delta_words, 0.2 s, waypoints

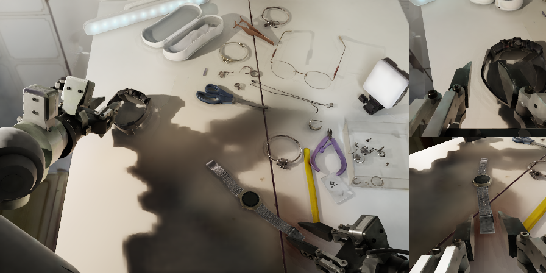R 149 700 330, -69 43 59, 65 0 76, 32. L -179 682 591, 29 50 82, 94 0 -33, 32. Camera 715, 0 80 60, 100 0 0

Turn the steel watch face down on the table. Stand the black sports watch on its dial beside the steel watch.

R left 3 down 8 away 2 tipaway 0 close 5 L right 1 down 10 away 4 tipaway 0 close 4
